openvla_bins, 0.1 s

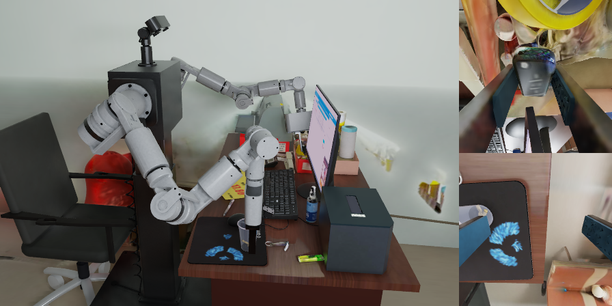R 68 251 1174, 0 93 36, -9 36 -93, 94. L 374 -22 1973, 14 99 9, 99 -13 -3, 32. Camera 743, 0 -94 -34

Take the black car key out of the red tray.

128 128 128 128 128 128 255 119 120 126 129 132 129 58
